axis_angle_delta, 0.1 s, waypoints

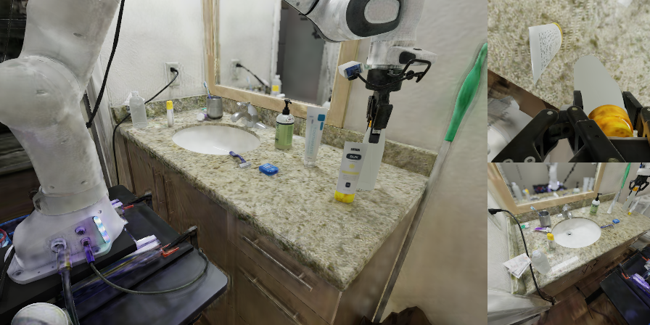R 582 -394 161, -3 -4 -100, 88 47 -4, 45. Camera -85 -583 379, 65 62 -44, 70 -72 2

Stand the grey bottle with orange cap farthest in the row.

position: 2.1 0.9 -0.8; rotation: 0.65 -0.57 0.50 2.7; gripper: 0.5
